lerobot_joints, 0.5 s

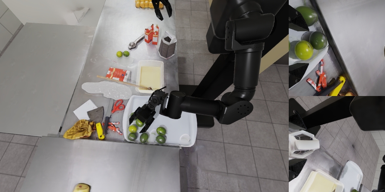R joints -35 -66 33 -113 -32 4 97, 286 -178 276, -46 62 -64, 81 59 -1, 62. L joints 10 45 9 -106 95 17 66, 435 531 70, 45 44 -77, 82 -54 17, 69. Camera 366 705 857, 4 -44 -90, -100 -7 -1
{"right_j1.pos": -35.0, "right_j2.pos": -66.1, "right_j3.pos": 32.8, "right_j4.pos": -113.1, "right_j5.pos": -31.6, "right_j6.pos": 4.0, "right_j7.pos": 96.8, "right_grip.pos": 60, "left_j1.pos": 9.9, "left_j2.pos": 44.6, "left_j3.pos": 8.6, "left_j4.pos": -106.0, "left_j5.pos": 94.7, "left_j6.pos": 16.7, "left_j7.pos": 66.1, "left_grip.pos": 67}

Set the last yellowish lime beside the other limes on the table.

{"right_j1.pos": -35.0, "right_j2.pos": -66.1, "right_j3.pos": 32.8, "right_j4.pos": -113.1, "right_j5.pos": -31.6, "right_j6.pos": 4.0, "right_j7.pos": 96.8, "right_grip.pos": 60, "left_j1.pos": 3.4, "left_j2.pos": 45.1, "left_j3.pos": 5.0, "left_j4.pos": -102.2, "left_j5.pos": 98.6, "left_j6.pos": 13.7, "left_j7.pos": 71.2, "left_grip.pos": 67}
